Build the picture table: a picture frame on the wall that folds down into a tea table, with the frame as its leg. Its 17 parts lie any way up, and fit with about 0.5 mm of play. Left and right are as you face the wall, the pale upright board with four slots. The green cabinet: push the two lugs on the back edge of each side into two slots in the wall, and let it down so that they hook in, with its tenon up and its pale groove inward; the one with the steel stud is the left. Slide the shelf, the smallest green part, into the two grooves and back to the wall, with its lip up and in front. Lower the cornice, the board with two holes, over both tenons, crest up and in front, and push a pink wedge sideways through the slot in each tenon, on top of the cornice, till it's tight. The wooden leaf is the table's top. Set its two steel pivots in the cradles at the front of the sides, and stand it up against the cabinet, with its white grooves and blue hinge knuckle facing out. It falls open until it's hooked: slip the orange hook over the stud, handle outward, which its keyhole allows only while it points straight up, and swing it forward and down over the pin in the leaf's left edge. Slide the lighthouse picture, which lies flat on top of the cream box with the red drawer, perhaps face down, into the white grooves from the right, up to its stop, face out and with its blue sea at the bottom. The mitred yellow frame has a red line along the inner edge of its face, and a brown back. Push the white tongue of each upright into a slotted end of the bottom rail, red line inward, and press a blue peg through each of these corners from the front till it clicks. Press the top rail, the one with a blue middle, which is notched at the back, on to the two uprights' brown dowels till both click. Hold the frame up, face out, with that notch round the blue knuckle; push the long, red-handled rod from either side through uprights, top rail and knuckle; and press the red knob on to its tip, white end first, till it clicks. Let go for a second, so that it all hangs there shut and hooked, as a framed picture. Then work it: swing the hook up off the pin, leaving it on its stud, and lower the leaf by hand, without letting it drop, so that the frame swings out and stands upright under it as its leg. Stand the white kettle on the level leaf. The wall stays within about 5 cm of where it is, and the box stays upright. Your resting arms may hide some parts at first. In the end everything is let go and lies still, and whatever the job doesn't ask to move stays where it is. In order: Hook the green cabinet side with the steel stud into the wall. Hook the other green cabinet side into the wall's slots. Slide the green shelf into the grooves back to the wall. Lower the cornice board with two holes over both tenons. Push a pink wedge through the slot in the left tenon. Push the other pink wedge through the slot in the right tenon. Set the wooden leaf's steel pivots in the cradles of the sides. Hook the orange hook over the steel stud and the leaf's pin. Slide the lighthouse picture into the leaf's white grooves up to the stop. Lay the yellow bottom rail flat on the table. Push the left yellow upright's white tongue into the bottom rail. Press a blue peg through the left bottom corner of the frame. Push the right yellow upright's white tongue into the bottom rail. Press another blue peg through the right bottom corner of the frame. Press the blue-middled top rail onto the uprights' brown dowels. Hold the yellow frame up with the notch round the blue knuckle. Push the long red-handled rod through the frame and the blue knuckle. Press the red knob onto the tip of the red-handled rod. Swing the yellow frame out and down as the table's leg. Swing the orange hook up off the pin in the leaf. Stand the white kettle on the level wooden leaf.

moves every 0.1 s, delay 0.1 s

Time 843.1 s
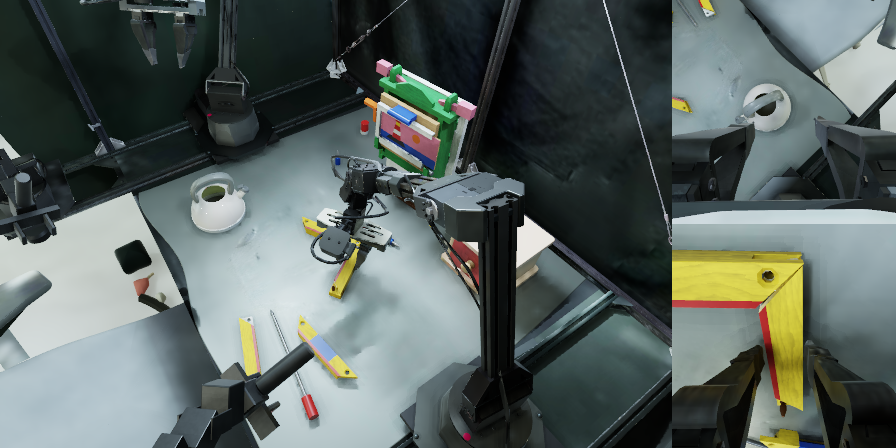C549 R504694389488597477589500455029 L418608444491588453598499481048

R497500500500500500471
R497499501501500500474
R497500500500500500474
R497500500500500500474
R497500500
R497499500
R497500500
R497500500
R497500500
R497499500
R497500500
R497500500
R497499501
R497499500
R497500500
R497500500
R497500500
R495500501
R494499502
R493500502499500500490
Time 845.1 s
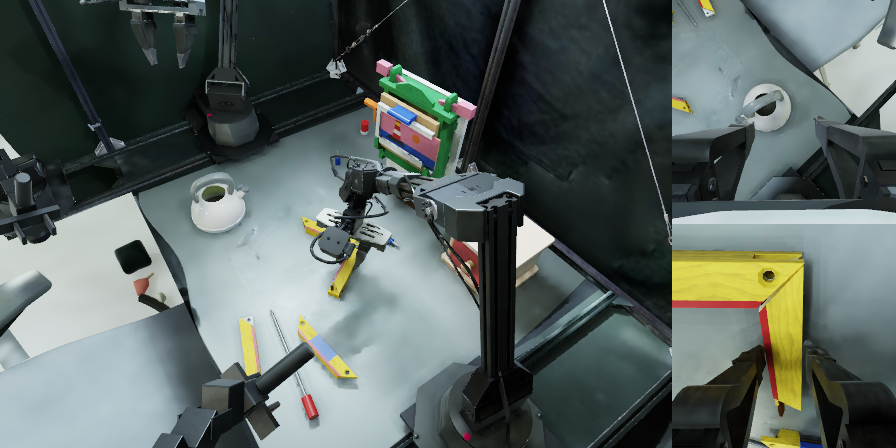C549 R504694389488597477589500454026 L418608444491588453598499481048

R492500502
R494500502
R495500500
R497499500
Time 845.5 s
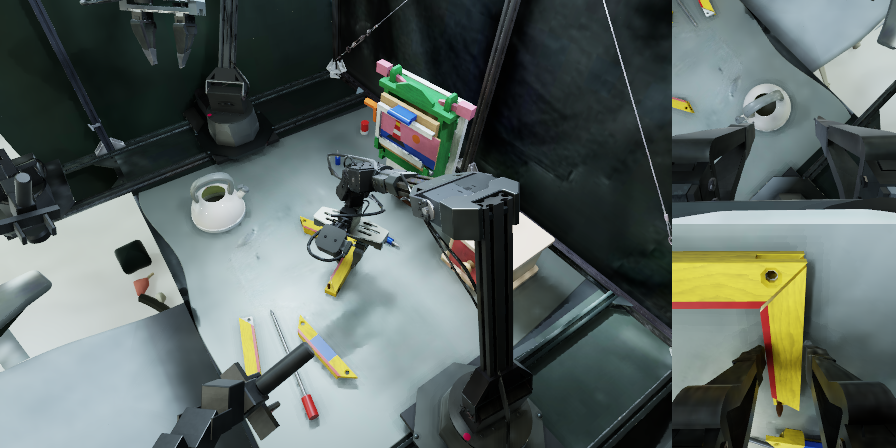C549 R503694390489597476589499454026 L418608444491588453598499481048

R497500500
R498500501
R499500503
R499500503
R499500504
R500500503
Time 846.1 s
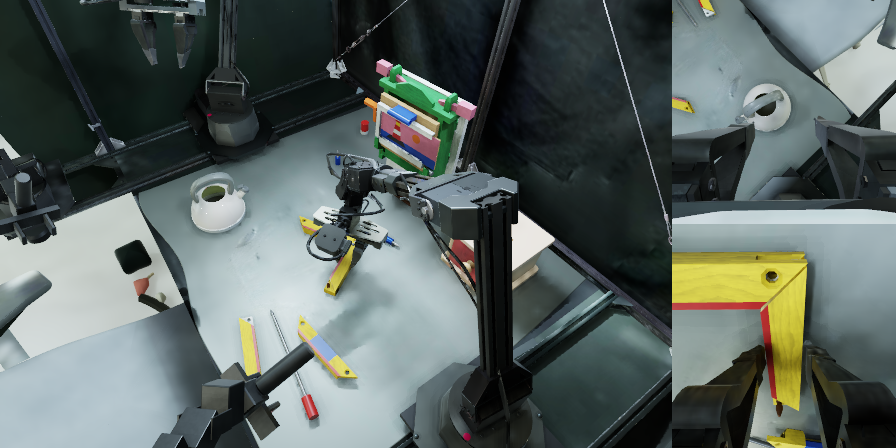C549 R502694390489596476589499455026 L418608444491588453598499481048

R499499503
R500500502
hold
R500500502
R500500502
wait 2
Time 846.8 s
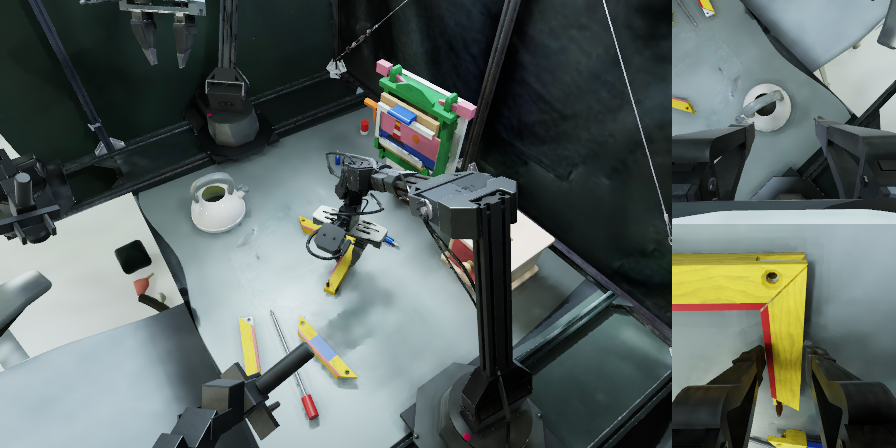C549 R502694390489596476589499455026 L418608444491588453598499481048

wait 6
R500500501500501501516
R500500500500501501516
R501500500500500500514
hold
hold
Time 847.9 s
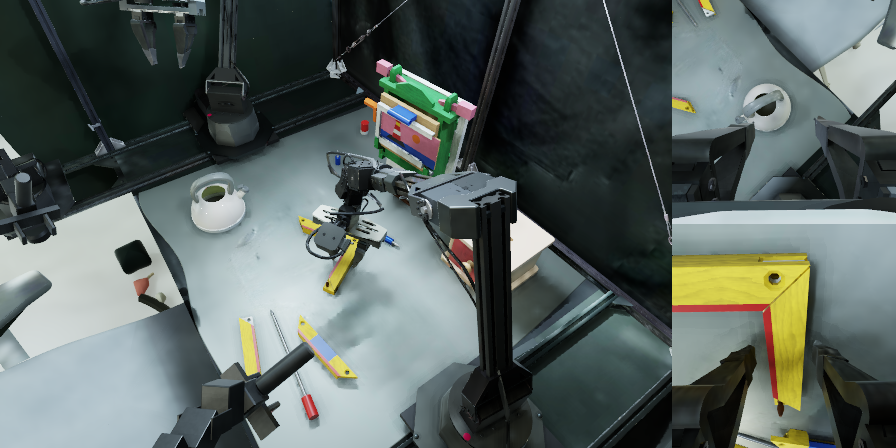C549 R502694391488596476589500454041 L418608444491588453598499481048

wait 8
R501494501
R502486503
R502481505
R501477506
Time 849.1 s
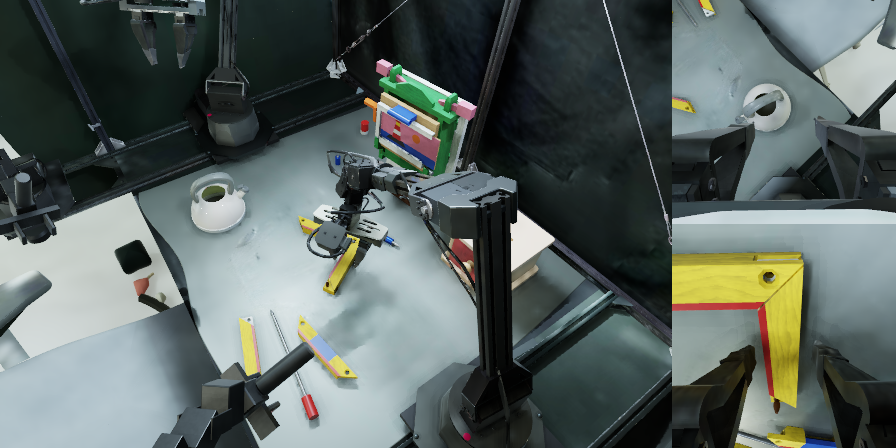C549 R503692391489596475589498455041 L418608444491588453598499481048

R500475508
R500475507
R500482505
R499489504
